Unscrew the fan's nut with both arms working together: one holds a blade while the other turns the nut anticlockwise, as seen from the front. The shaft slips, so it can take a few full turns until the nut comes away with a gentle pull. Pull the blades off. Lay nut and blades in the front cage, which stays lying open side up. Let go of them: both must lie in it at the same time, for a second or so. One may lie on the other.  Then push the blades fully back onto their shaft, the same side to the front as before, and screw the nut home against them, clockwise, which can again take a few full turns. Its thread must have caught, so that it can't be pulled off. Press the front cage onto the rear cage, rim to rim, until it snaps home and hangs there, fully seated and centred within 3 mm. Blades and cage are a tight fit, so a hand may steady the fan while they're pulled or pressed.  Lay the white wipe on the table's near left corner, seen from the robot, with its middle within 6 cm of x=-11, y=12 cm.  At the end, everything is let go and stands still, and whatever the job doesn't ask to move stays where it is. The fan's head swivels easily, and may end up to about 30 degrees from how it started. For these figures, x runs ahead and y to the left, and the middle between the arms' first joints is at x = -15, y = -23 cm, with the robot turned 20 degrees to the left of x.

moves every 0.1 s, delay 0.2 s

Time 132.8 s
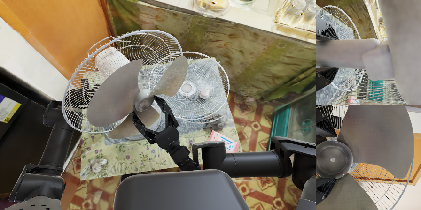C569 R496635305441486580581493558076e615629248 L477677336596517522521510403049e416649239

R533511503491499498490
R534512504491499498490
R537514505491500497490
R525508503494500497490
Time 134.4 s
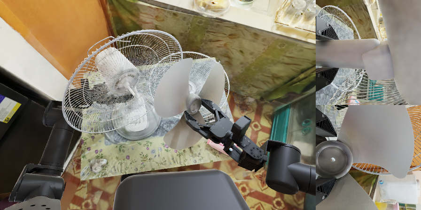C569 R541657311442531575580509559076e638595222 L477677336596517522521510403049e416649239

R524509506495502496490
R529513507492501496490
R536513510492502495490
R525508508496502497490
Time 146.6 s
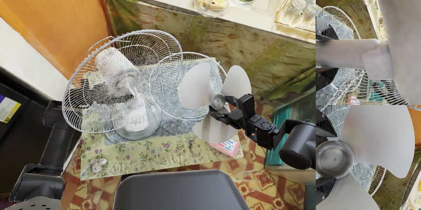C569 R568680320462559571585492552076e639593223 L477677336596517522521510403049e416649239

R476483485507499506490
R472481486508498506490
R472482490508498505490
R469482492507498505490
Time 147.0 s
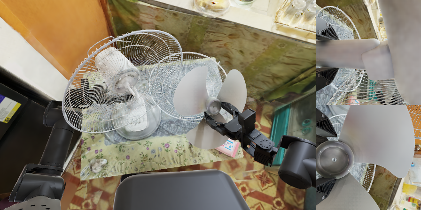C569 R558672312456546577585493552076e639593220 L477677336596517522521510403049e416649239

R465480493508498506490
R477487496505499504490
R478489497505499504490
R473483498507498504490
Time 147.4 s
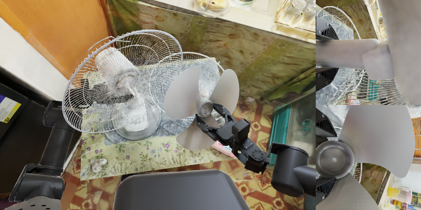C569 R548667309453538579584494553076e638596222 L477677336596517522521510403049e416649239

R464480496508497505490
R478486498505499503490
R477486498505499504490
R472482499508499504490
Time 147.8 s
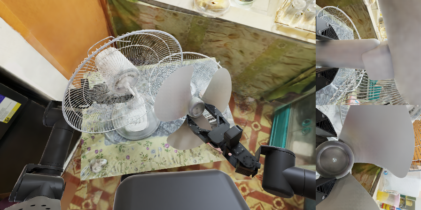C569 R538661308450528582584493554076e636603226 L477677336596517522521510403049e416649239

R464479496509497505490
R478486497505498503490
R479487498505499503490
R473482499508500504490
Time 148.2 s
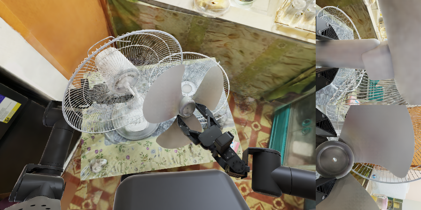C569 R529656307447519583583492555076e634609230 L477677336596517522521510403049e416649239

R464479497509498505490
R478487498506499502490
R479487499506499502490
R472482498509499503490
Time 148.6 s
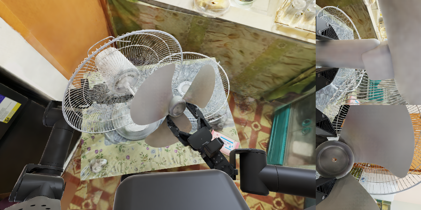C569 R519650306446509584583491555076e630616234 L477677336596517522521510403049e416649239

R466478497510499504490
R479486498506500503490
R479486499507500503490e485520507
R473482499510500503490
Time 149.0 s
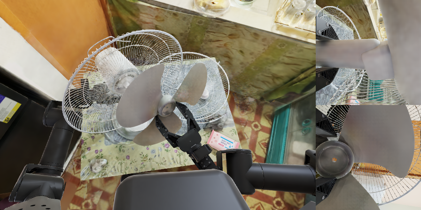C569 R508643304445497584583488554076e623626240 L477677336596517522521510403049e416649239

R468479498510500504490
R480486499506500502490
R483488501506500502490
R482487503507501502490
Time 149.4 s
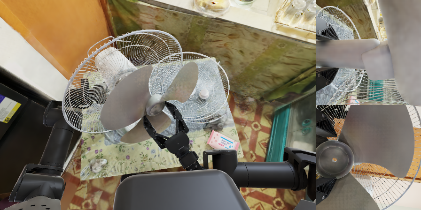C569 R498638303446486583584486553076e615633243 L477677336596517522521510403049e416649239

R480487503506500502490
R485488503505500502490
R492490503504500501490
R493492504504500501490
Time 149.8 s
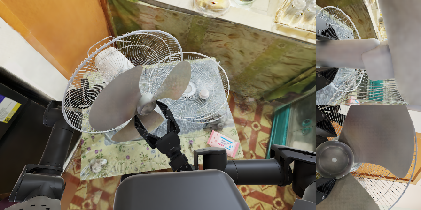C569 R492635303446481582584484552076e611636245 L477677336596517522521510403049e416649239

R492493505504501501490
R492492505503501501490
R493492505
R495493505503500501490
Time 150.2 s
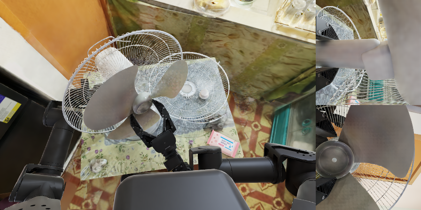C569 R490634304447478582585484551076e608638247 L477677336596517522521510403049e416649239

R496493504503500501490
R496495505
R496495506
R497495505
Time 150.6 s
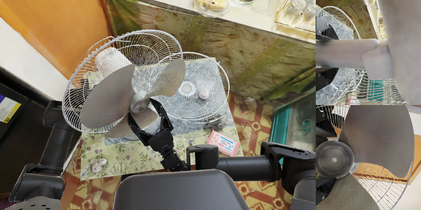C569 R488634305447477581585483551076e606639248 L477677336596517522521510403049e416649239

R499493503
R499494502
R499494502
R499494502
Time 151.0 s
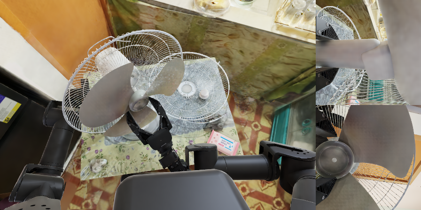C569 R488634306447477581585483551076e605639248 L477677336596517522521510403049e416649239

R499494502
R500496501
R500498500
hold
hold
